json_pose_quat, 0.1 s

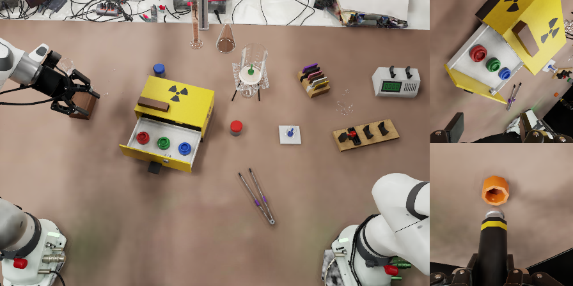R 212 -903 127, -59 -37 -71, 52 -85 1, 33. L 371 341 272, -14 -75 -64, 54 -60 59, 65. Camera -198 -30 1184, 44 -1 -90, 2 -100 2
{"right": {"position": [0.212, -0.903, 0.127], "rotation": [0.109, 0.892, 0.247, -0.363], "gripper": 0.033}, "left": {"position": [0.371, 0.341, 0.272], "rotation": [0.382, 0.876, 0.232, -0.180], "gripper": 0.065}}

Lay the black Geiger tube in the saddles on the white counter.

{"right": {"position": [0.213, -0.906, 0.125], "rotation": [0.107, 0.890, 0.247, -0.369], "gripper": 0.000}, "left": {"gripper": 0.064}}
